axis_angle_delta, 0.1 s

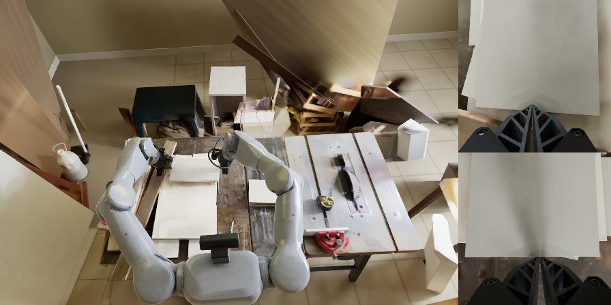R 560 -4 76, 12 30 -95, 99 -7 10, 0. L 575 249 78, 18 -32 -93, -98 5 -21, 0. Camera -184 -30 1271, 57 -2 -82, -6 -100 -2

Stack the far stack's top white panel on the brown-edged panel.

right position: 0.1 1.2 0.0; rotation: 0.61 0.54 0.58 0.2
left position: 0.1 -1.3 0.1; rotation: -0.14 -0.62 -0.77 0.4
